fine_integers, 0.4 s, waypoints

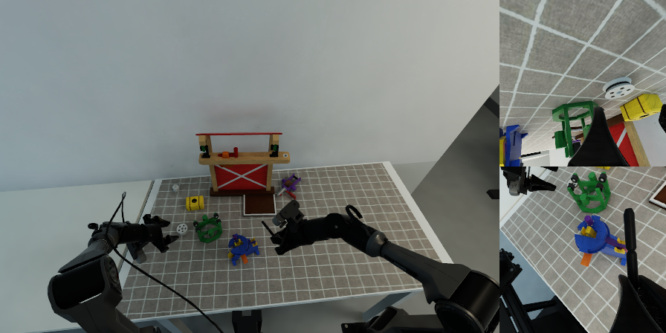R 242 -54 177, 30 58 -76, 69 -68 -24, 7. L 349 302 58, 45 -46 -77, 83 54 16, 55. Camera -101 43 889, 67 -4 -75, -6 -100 0
24245,-5441,17738,-24159,-8936,-7033,698,34876,30216,5826,12361,21316,-2385,5490

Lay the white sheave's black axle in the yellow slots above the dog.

24248,-5438,17739,-24165,-8928,-7020,0,36526,29541,4849,9638,21816,-4026,5524
